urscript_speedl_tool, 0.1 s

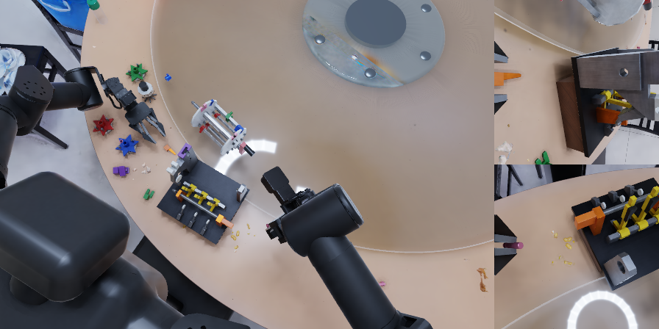R 66 803 74, -33 94 -8, 78 33 53, 6. L -306 959 405, 59 50 -63, -73 -1 -69, 32. Camera 1010, 0 95 30, 100 0 0

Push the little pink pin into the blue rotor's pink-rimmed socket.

speedl(in_tool([0.136, -0.005, -0.029, 0.04, 0.15, -0.21]), a=5) # right
rq_move(255) # right
speedl(in_tool([0.000, 0.000, 0.000, 0.00, 0.00, 0.00]), a=5) # left
rq_move(178) # left
